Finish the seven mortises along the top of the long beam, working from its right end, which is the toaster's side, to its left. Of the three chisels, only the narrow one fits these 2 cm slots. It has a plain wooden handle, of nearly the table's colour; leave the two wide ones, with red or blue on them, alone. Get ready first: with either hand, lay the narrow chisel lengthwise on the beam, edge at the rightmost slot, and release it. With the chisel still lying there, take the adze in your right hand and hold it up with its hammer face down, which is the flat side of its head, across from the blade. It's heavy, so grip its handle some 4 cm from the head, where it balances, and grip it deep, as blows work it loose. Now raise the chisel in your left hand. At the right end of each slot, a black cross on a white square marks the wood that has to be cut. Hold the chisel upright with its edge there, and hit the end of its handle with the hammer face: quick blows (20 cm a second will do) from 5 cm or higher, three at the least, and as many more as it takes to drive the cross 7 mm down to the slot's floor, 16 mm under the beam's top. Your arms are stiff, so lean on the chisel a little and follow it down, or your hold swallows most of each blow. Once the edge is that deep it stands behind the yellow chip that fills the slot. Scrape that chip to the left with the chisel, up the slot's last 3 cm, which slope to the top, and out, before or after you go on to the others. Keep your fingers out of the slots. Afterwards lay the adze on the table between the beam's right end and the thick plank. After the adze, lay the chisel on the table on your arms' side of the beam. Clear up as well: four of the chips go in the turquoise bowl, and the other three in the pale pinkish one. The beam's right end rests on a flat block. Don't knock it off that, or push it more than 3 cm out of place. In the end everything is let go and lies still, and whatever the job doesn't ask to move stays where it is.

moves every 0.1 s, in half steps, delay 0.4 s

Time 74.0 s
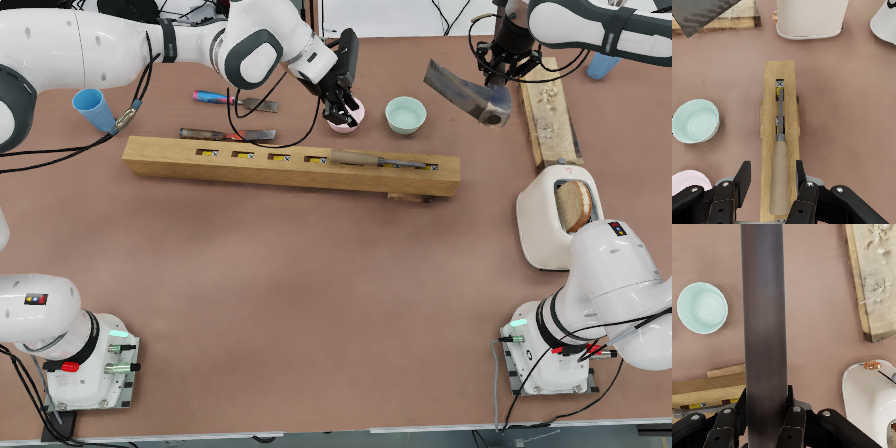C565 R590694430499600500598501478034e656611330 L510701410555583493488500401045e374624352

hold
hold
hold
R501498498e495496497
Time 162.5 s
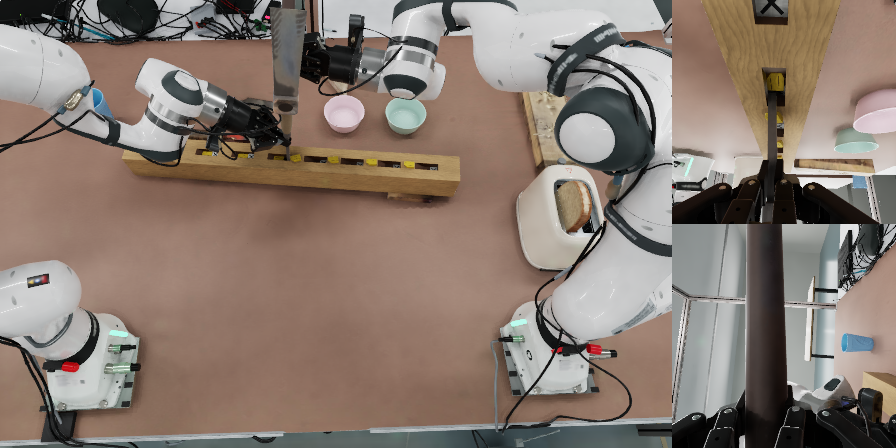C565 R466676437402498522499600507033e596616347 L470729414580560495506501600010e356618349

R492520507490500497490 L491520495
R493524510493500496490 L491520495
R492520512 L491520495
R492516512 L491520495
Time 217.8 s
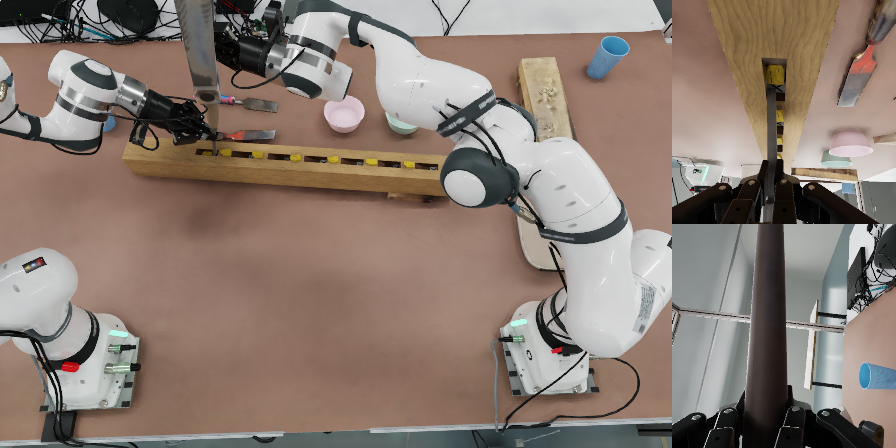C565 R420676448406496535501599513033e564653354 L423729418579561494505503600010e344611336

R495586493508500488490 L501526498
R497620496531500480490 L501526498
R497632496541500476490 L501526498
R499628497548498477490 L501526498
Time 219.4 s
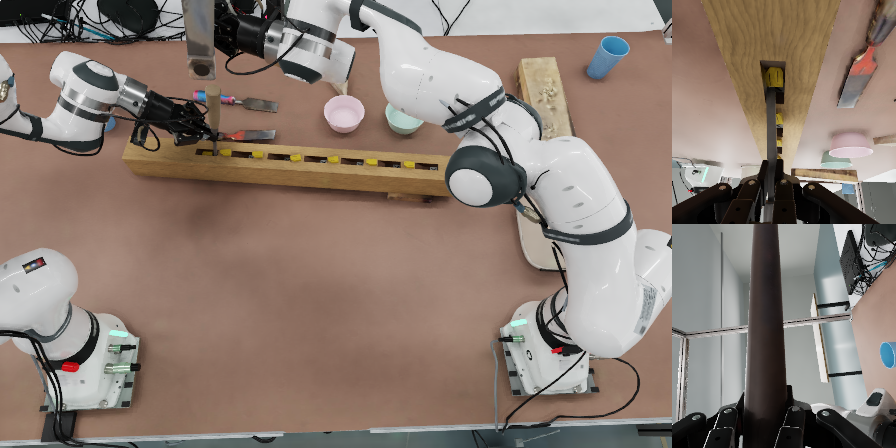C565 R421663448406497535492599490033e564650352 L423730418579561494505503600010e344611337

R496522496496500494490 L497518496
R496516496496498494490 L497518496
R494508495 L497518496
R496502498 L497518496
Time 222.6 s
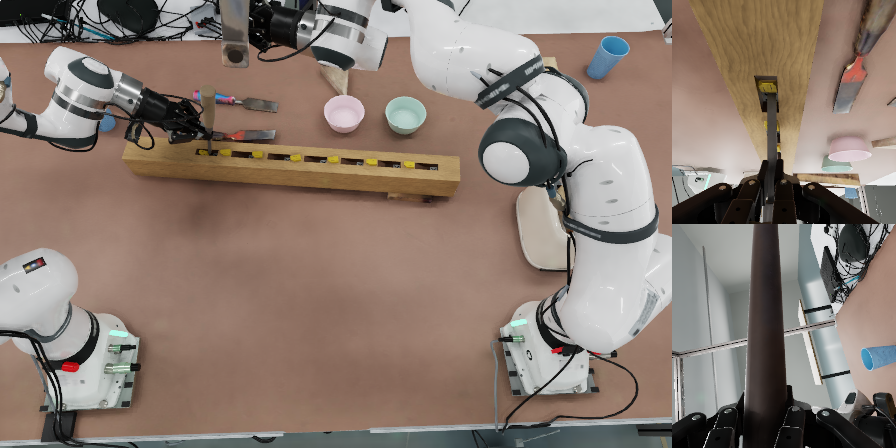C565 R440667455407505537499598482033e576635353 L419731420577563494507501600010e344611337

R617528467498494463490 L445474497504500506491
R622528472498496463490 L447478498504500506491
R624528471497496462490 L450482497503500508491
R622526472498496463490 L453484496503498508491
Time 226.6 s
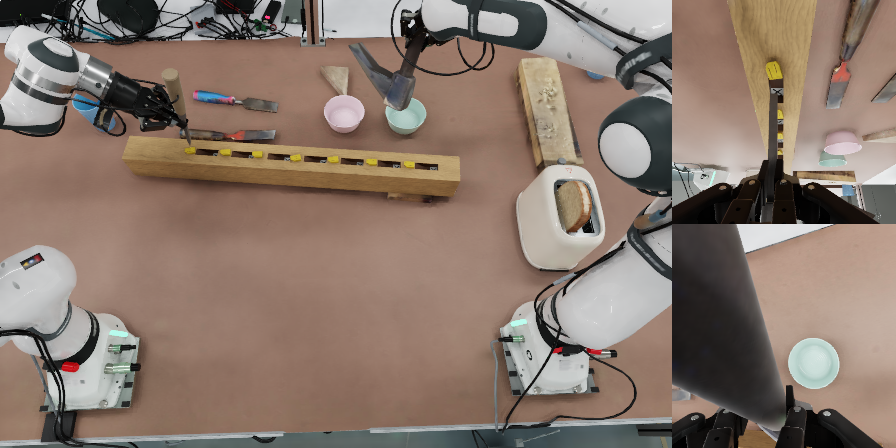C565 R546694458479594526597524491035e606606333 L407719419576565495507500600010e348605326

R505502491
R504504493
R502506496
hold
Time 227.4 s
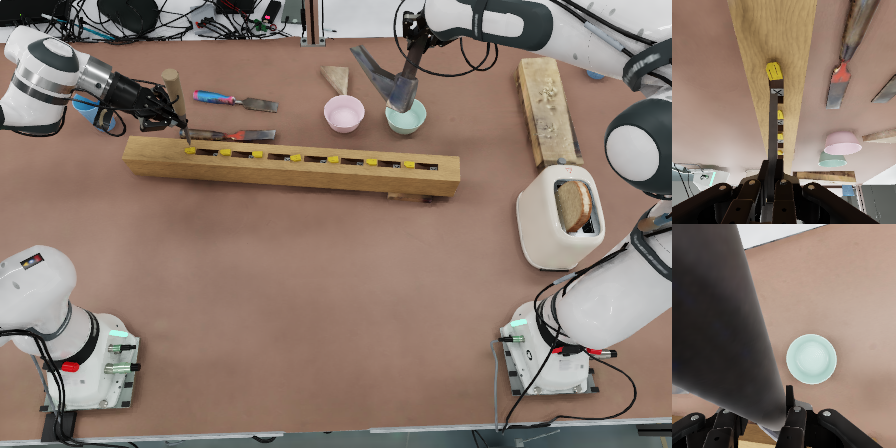C565 R547693456479594525597523493035e607605332 L407719419576565495507500600010e348605326

R507500504498500499490 L509500500498502504491
R517502502495500497490 L519500498501502507491
R544506498485498495490 L544500498504506513491
R568510494478496491490 L563502496509510522491
R590512494471496490490 L581504491510512530491
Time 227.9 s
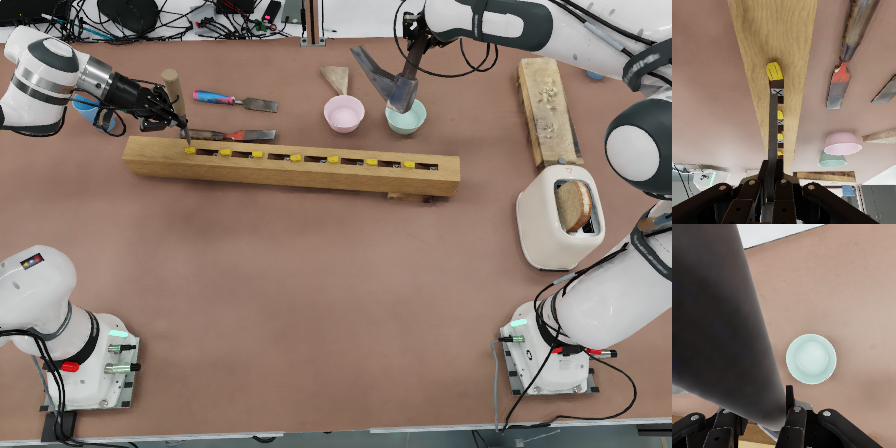C565 R547693456479594526597523493035e607605332 L407719419575565495507500600010e349605326

R599512499470496489490 L589504489511514535491
R598514500467496490490 L587504488511514537491
R593518502467496490490 L581504490512514538491
R586522503464496491490 L577504494512514538491
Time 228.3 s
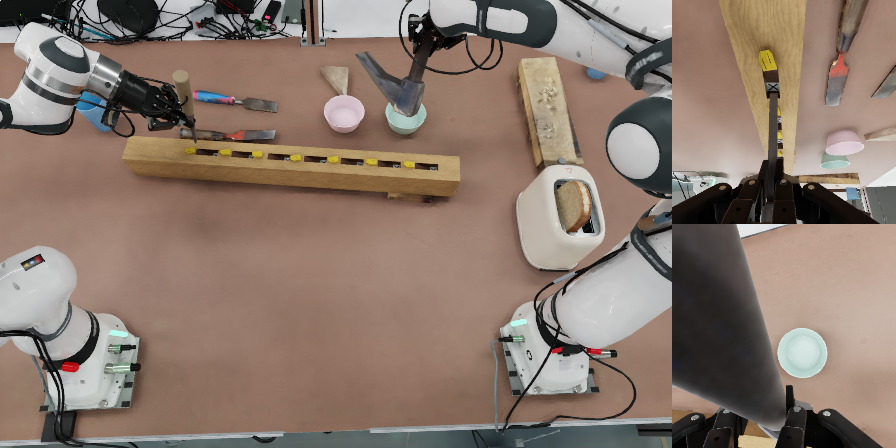C565 R552694454482596520598520493035e608605332 L413719420572569496509496599010e351604325

R583526504464496491490 L577504499513514536491
R584526502462496490490 L580502502514514534491
R586526503462496490490 L586498508513512531491
R589526500463494488490 L591498510513512531491
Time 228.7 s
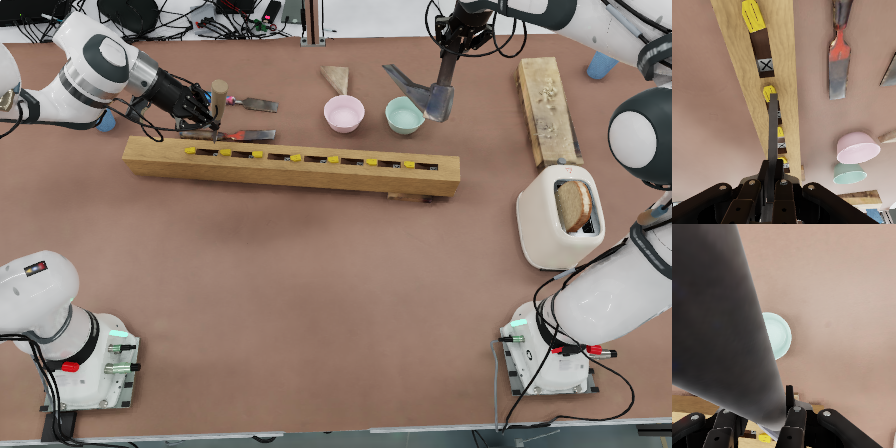C565 R569695452487599506599513493035e610605335 L428719417560580496518492598010e358603323

R592524500462494487490 L594498514512512529491
R591530497463494488490 L588506508512514529491
R592536495466496487490 L581516503514514530491
R586552494474496489490 L566528484515516532491
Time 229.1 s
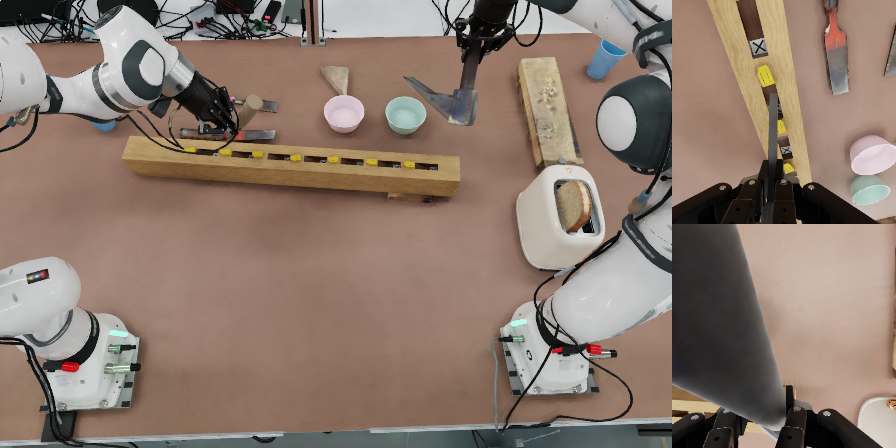C565 R582697451492599490599508494035e610609341 L439720414544590499527488596010e363603323

R581566491480498490490 L557534468516516535491
R577576485484498492490 L549538456518516536491
R574582482486498493490 L541538449519516539491
R573586479488498492490 L535538444518516540491
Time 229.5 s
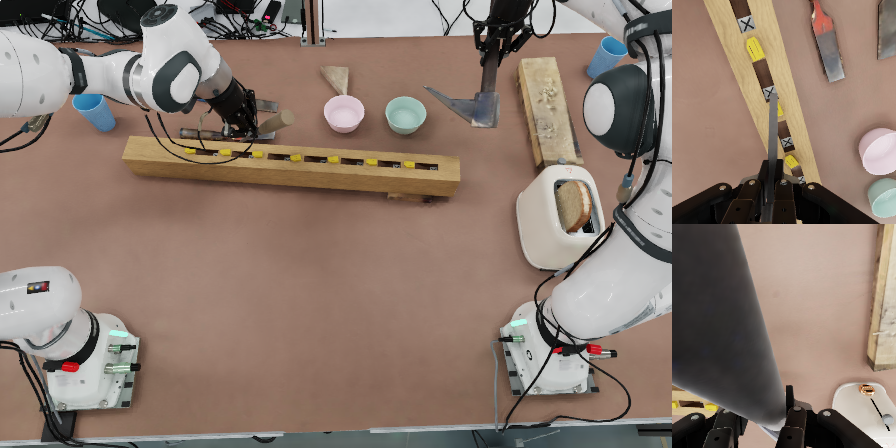C565 R594701451495597477600504495035e611613349 L451719411528596504536486592010e367604323

R575588475490498493490 L532540442519516541491
R575588471489498495490 L532540442519518541491
R574586468489498495490 L534540446519518541491
R565582468488498494490 L538540447519518541491
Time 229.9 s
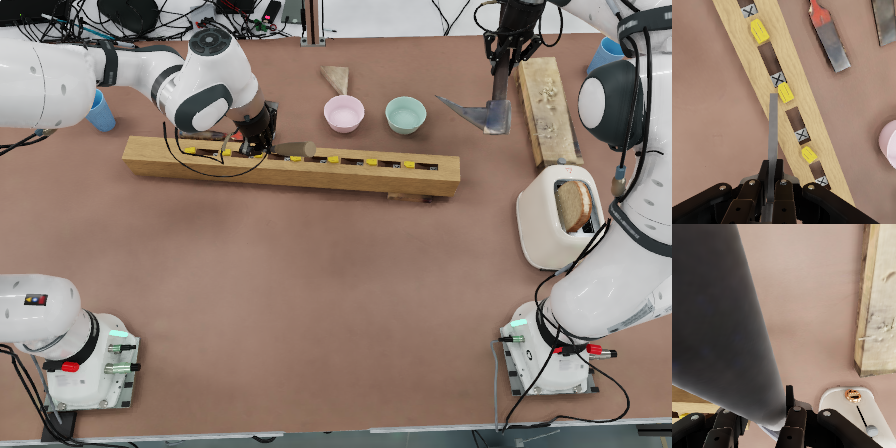C565 R603710452496597474600503495035e612616353 L458723402510599511547485587010e372604323

R553576471488498494490 L542540452522516540491
R537570472489498495490 L548540455522516540491
R527566473488498496490 L549540456522518540491
R520564474488498496490 L550544458522518540491
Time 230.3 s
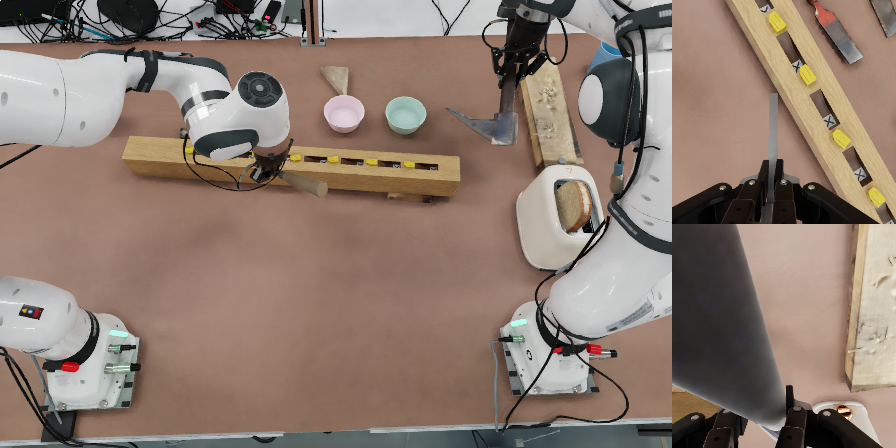C565 R612721452497597474600502495035e613618355 L462727388491598520558489580010e378605321

R518562473488498496490 L552546464523516539491
R517562475487500498490 L547562479519512530491
R515562479487500498490 L541576494516508522491
R514562480489500499490 L530592515512504513491
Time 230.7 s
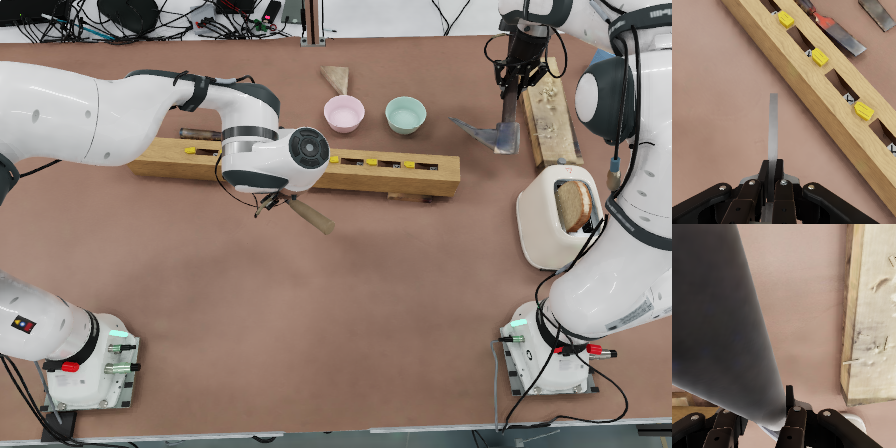C565 R616731451498597474600501496035e613620358 L466730375473591531568495573010e385608323

R514560485488500501490 L521604529510502507491
R513560487488500501490 L517606533509500505491
R511570488488502501490 L520606532508500502491
R509582491487502500490 L524590528506502501491
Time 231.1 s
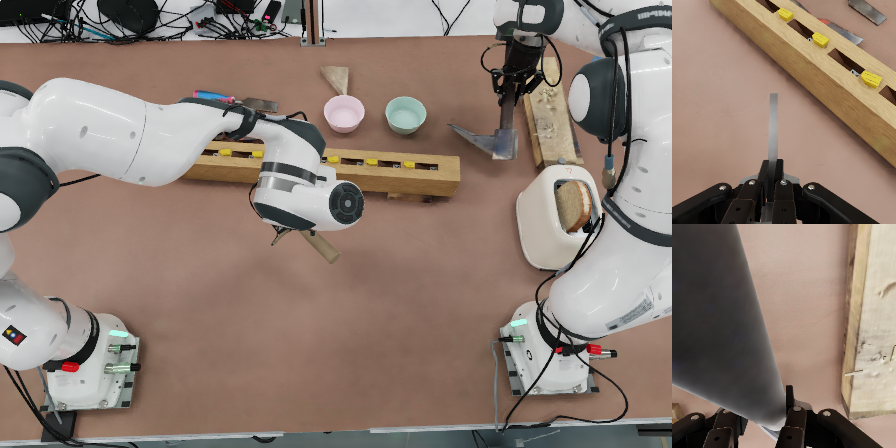C565 R617738452499597474600500496035e613622360 L470737367463584539573501568010e395614326

R507594495487502500490 L526572524507502499491
R504604496487502500490 L527548522509504500491e538536508
R497610496487502500490 L526532524510504498491e532526498
R491614491487502500490 L524520523512504499491
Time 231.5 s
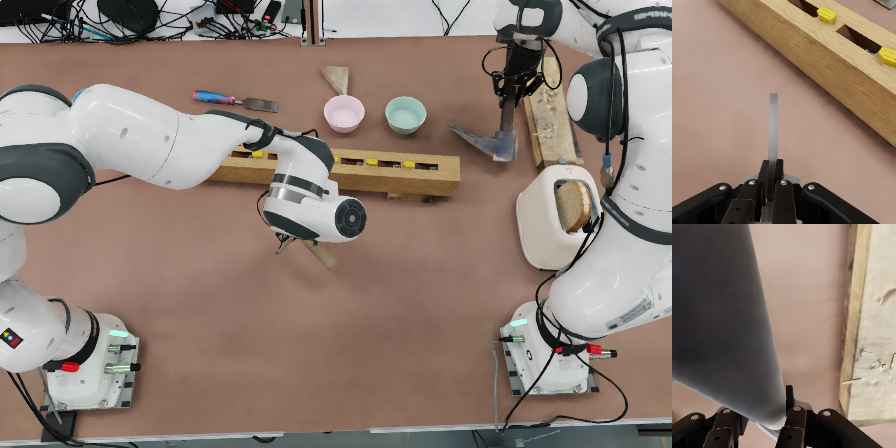C565 R618740453499597475600500497034e613623361 L469749368460583539573503569010e401620331

R487620487487502500490 L521516520510504498491
R484626483486500502490 L518514518509502500491
R482628478486500502490 L515514519509502500491
R482618469483502503490 L513514518507502499491
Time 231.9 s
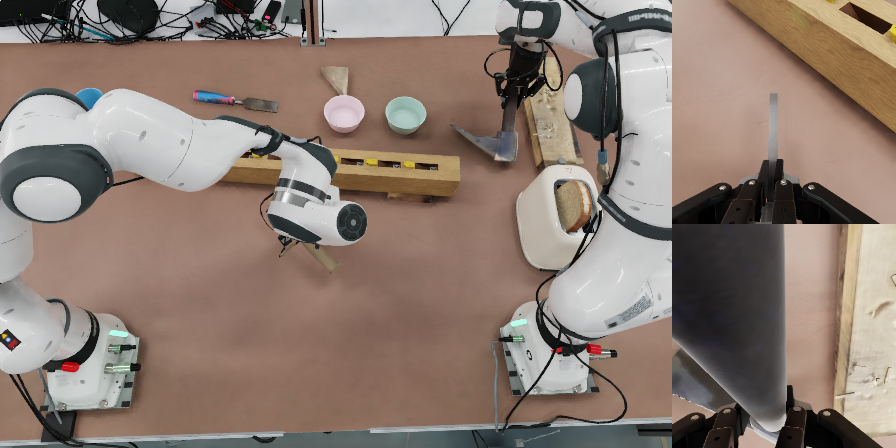C565 R622744456500597475600499496034e614627364 L470755368460583539573503569010e404623333

R482612460480502503490 L512516513
R485602454480502503490 L508514506
R491592455480502503490 L504510504
R498574456483502503490 L502504501
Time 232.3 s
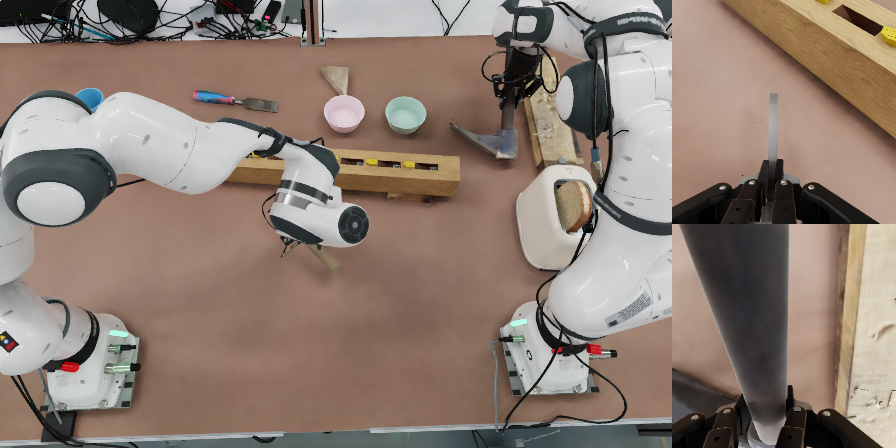C565 R622750460501597478600498497034e613631368 L471755369460582541573501568010e405623332

R500564460483502503490 Le504496488
R502560461486502502490 L498494499e503492486
R500558460486502502490 L496494498
R500560460486502502490 L496492496
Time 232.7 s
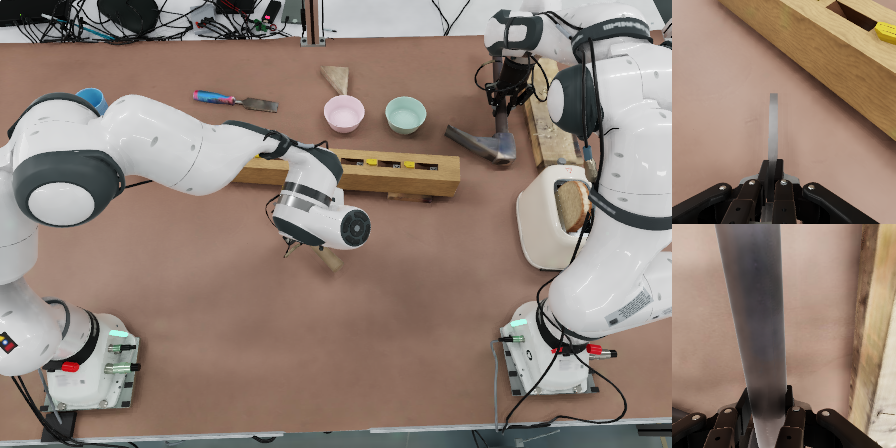C565 R620758460500597476600499497033e613635370 L472757370461582542573500568010e406625332

R500562460484502501490 L494490495
R500560460483502503490 L493490496
R501558458483502503490 L493492496
R501554458483502503490 L492494494
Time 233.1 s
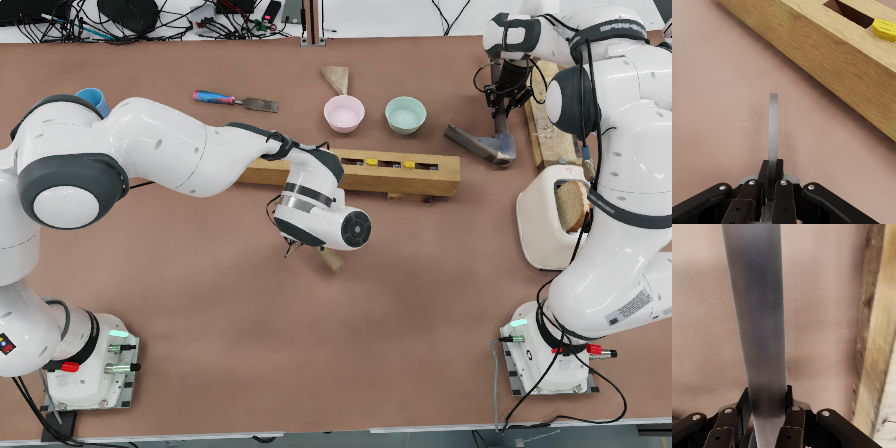C565 R620760460500597476600499496033e613636371 L473758371461581543574500567010e407626332

R499552457486502502490 L492498494
R499550457486500502490 L492500494
R499550457486500502490 L494502495
R500546460486500502490 L495502497
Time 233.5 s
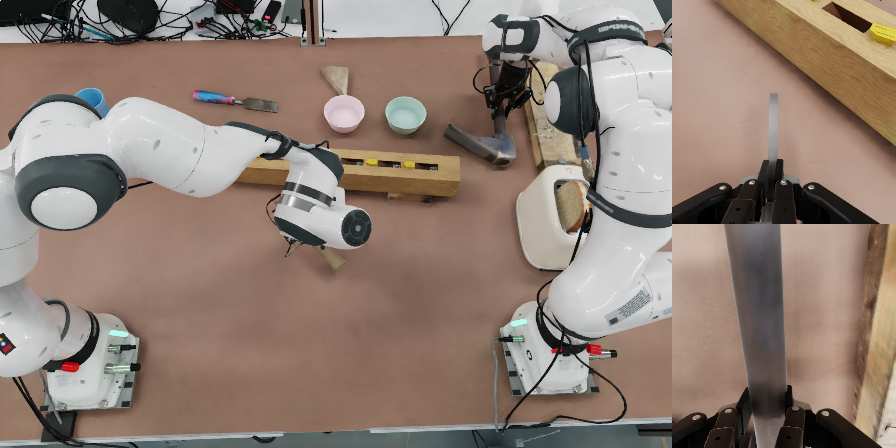C565 R621761460500597476600499496033e613637372 L473757371461581543573499568010e407625331

R501538462486500502490
R503528468488500501490
R504522471488500501490
R504522471488500501490
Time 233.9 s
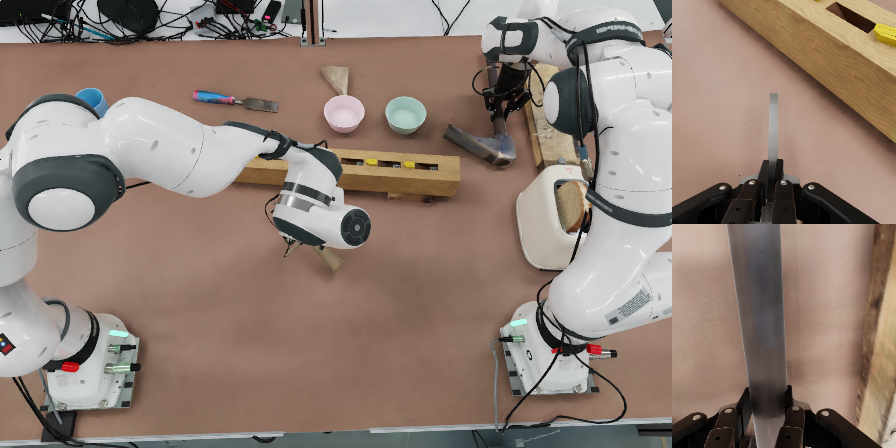C565 R620763459500597475600499496033e612638372 L472757370461582542573500568010e407625331

R504522471488500501490
R503522472490500502490
R502520474490500502490
R503518477490500502523
R503514481490500502523
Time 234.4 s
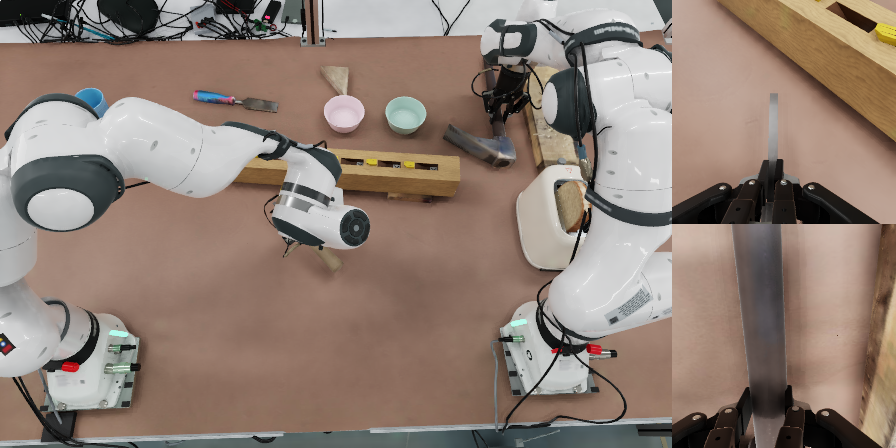C565 R620765458499597474600499496033e612639373 L472757370461582542574500568010e407624331

R501510485491500500525 L502502501
R502506496496500500518 L502504501
R503490513 L502518501
R504476518 L500532500
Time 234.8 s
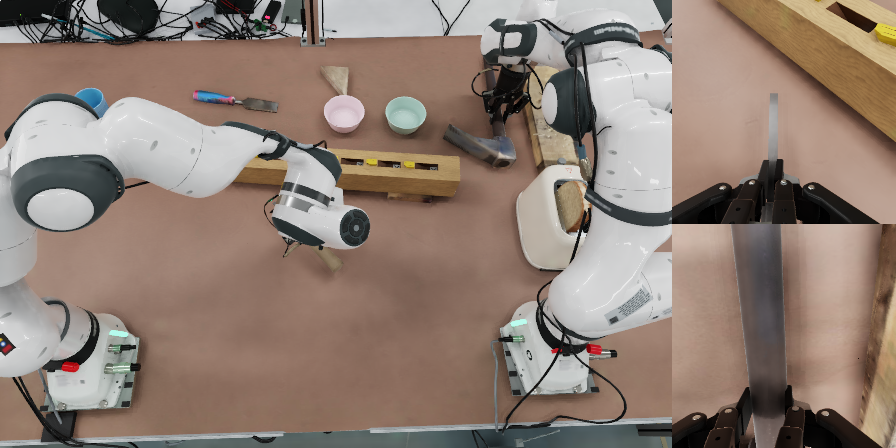C565 R620765458499596472600500496036e613639373 L472757370461582542574500568010e407624331

R503452521 L500546500e524524501
R503434524 L503560499e532532503
R502420519 L505560498
R499414515 L506554496
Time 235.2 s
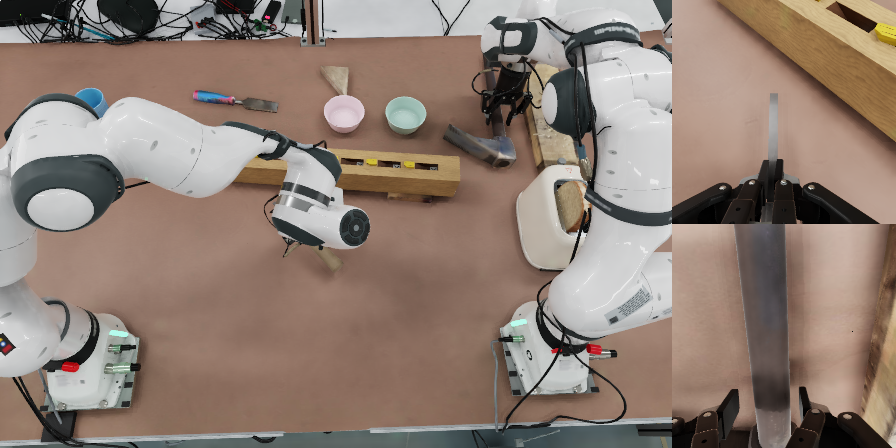C565 R619763456499595469600500496058e613639373 L472757370461582542574500568010e407624331

R492418503 L510542498
R486424493501502494500 L513532502
R478428482502502492500 L513522505504496500514
R471432477503504490500 L515518505505496498505
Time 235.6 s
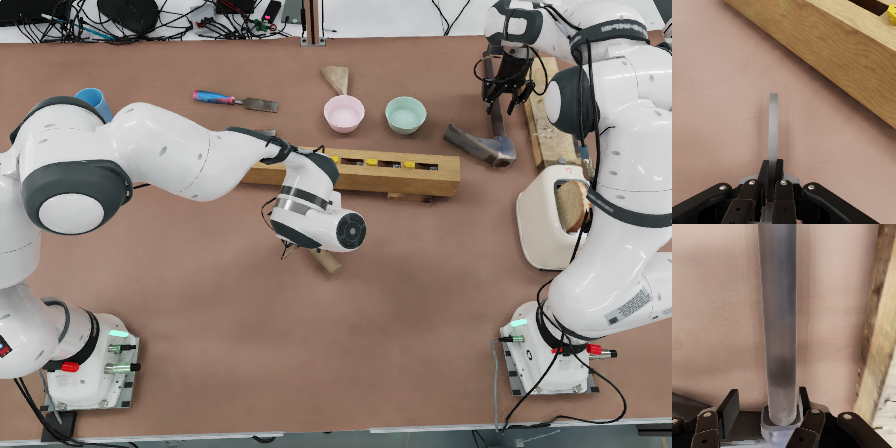C565 R617753458497595469600502497058e613636372 L471763370461582542574501567010e409626330

R468438470503500490500 L517516506505498498523
R468444461503496490500 L515516505504498500513e521516495
R464464451505484491500 L512518506504498500520e522516493
R461480444506474492500 L512518504504498500508
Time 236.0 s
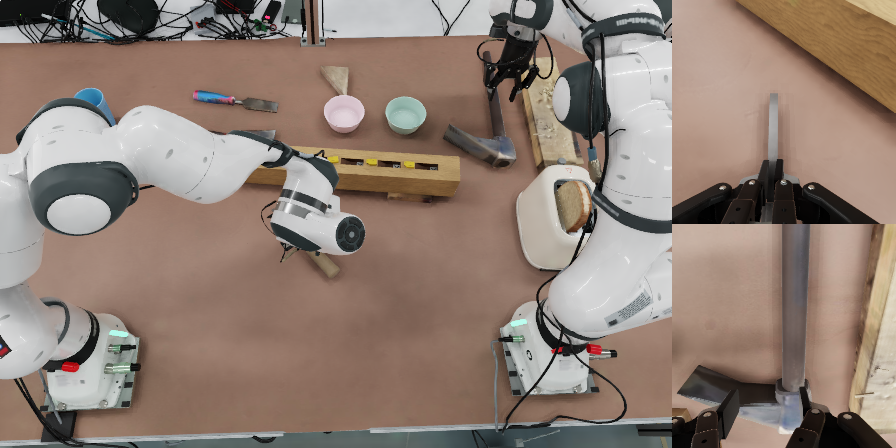C565 R613740458495595469600504498058e613631368 L470765370461582541574502567014e410627331

R456496437510462494496 L511500496500498500505
R449508436513454497500 L509480496
R449512436514450498494 L506446496
R449512436516450499500 L504420493
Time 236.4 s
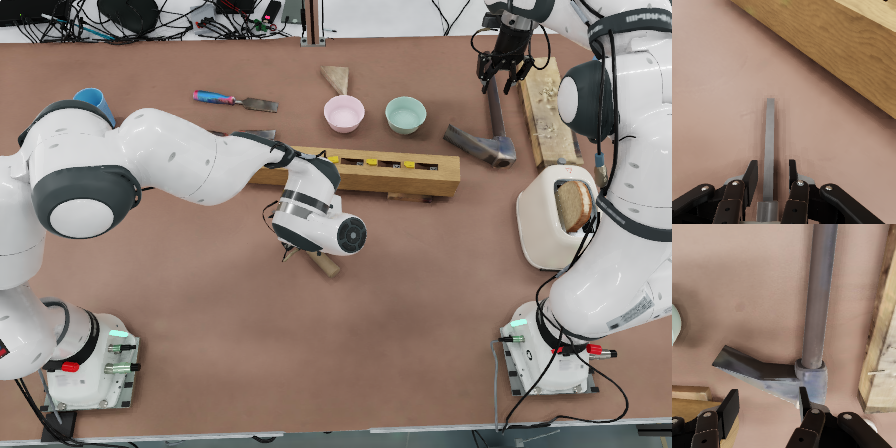C565 R605730454496595469600505502058e611625362 L471765371461581543574500567035e411628330

R451510437516448499500 L494398495
R450508439515448501500 L487384498
R450506439517448502500 L476382508
R449506441517448502500 L466386514
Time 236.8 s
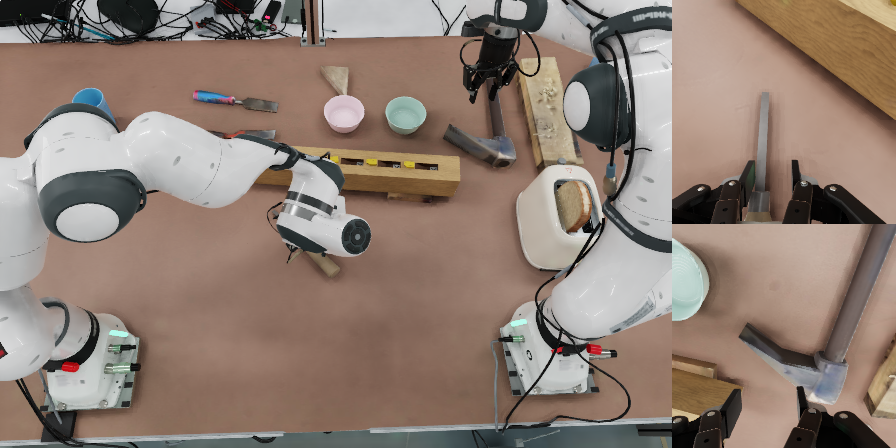C565 R594729446500596472597507524053e608618355 L474765370461582543573499568037e412628329

R449506441517448502495 L457394519
R448506443517448502495 L450400519
R448506444517448502494 L444418527494494499500
R449506445519446503500 L438432534490488493500
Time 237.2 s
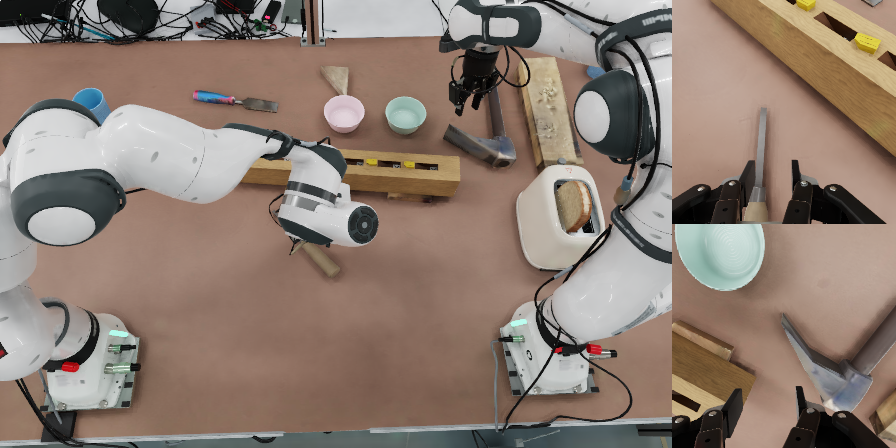C565 R584729437502597477587510548052e607613347 L476751371462582543573498568037e408622326

R448506447519446503500 L432454546488478485500
R448506447519446503500 L431472557484474478500
R447504446519448503500 L430484563482470473500
R447504446519448503500 L429488565481468470500
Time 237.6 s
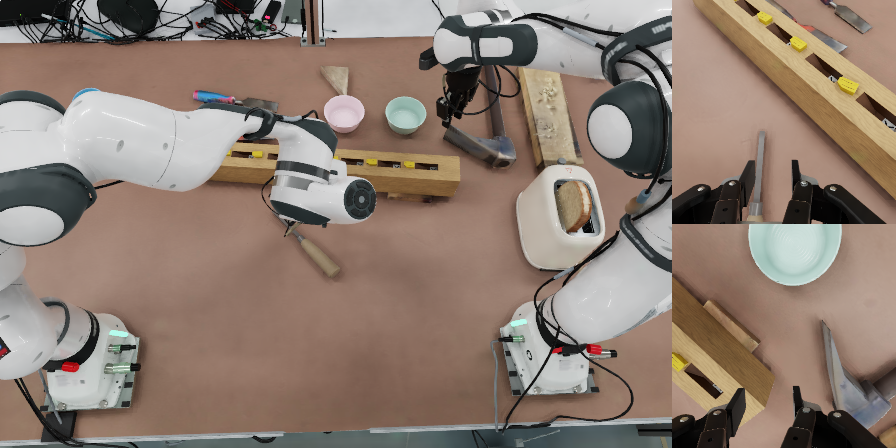C565 R573729429503598482571511570046e606608340 L474738377462582542571497570037e401617324

R446504448518448505495 L432488564483466471500
R446504448518448505495 L433486562484466470500
R447502451518448505495 L436486560484466470500
R447502453518450505500 L437486558484468470500
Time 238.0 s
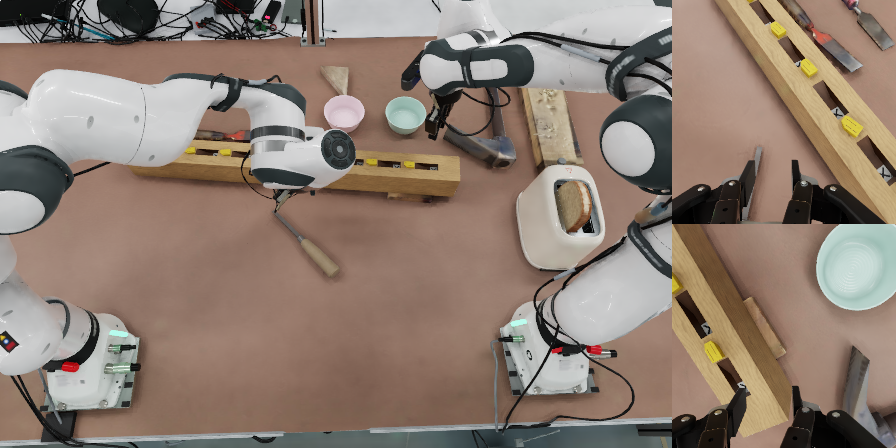C565 R562729420503599488550509586045e606606333 L467735386466589530559495581037e394613326

R461502462516460504500 L439486559486468470500
R477502475514470503500 L443486552487470473500
R492504489513480500500 L453486535490478479500
R503504499512488499500 L460486527491482482500
